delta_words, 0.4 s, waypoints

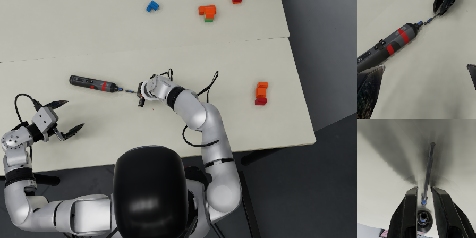R -117 867 337, -45 86 24, -18 18 -97, 12. L -305 788 238, 67 44 60, 61 14 -78, 81. Camera 880, 1 96 27, 100 -1 0

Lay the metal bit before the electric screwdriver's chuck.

R right 15 up 38 near 3 tipnear 1 cw 6 tipright 2 open 4 L tipaway 0 open 1
